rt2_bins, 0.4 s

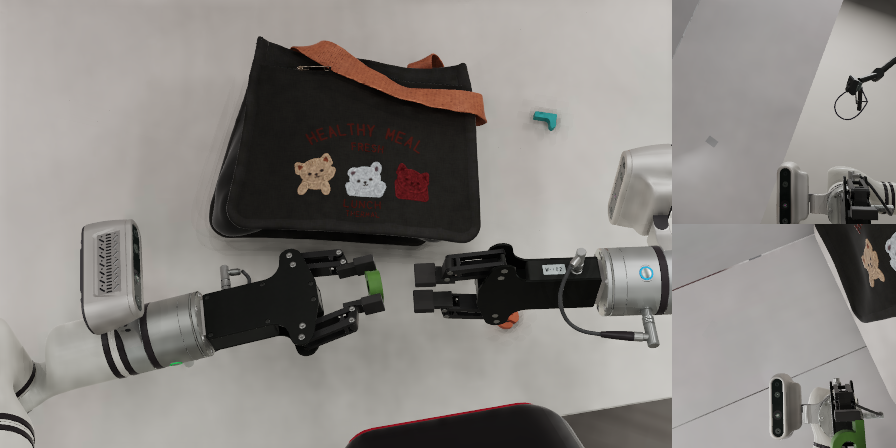R 242 -46 246, 14 99 -5, -35 0 -94, 35. L 256 10 238, 4 -99 13, -94 1 34, 33. Camera 100 59 1038, 26 -4 -97, -17 -99 0

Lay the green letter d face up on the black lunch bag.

0 134 142 126 128 130 129 106 128 128 128 128 128 128 255
